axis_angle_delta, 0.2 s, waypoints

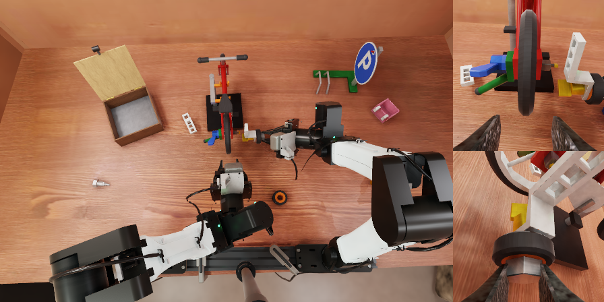R 341 -82 78, 26 87 -42, 81 5 59, 23. L 243 27 123, 96 4 -26, 5 -100 1, 39. Camera 60 23 786, 32 2 -95, -1 -100 -2

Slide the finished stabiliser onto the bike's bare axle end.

right position: 0.0 0.0 0.0; gripper: 0.4
left position: 0.2 0.1 -0.2; rotation: 0.82 0.52 -0.22 1.0; gripper: 4.0
